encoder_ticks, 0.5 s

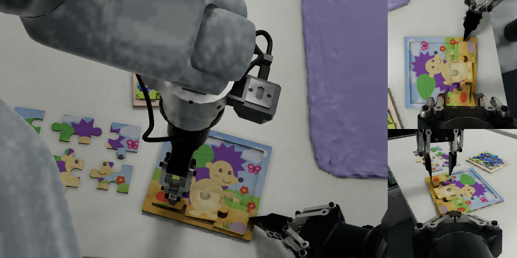R joints -35 34 -41 121 48 -22 12, 376 -2 13, 50 65 -57, 80 -60 0, 0. L joints -57 -75 118 -100 -60 26 37, 420 100 32, -5 1 -100, -95 30 5, 48. Camera 6 195 851, 52 -13 -85, -7 -99 11
1644,2430,1583,3423,2590,1803,2180,0,1396,1192,3392,905,1367,2339,2464,48

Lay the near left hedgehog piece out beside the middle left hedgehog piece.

1645,2429,1583,3423,2593,1798,2180,0,1404,1177,3382,907,1360,2347,2459,46
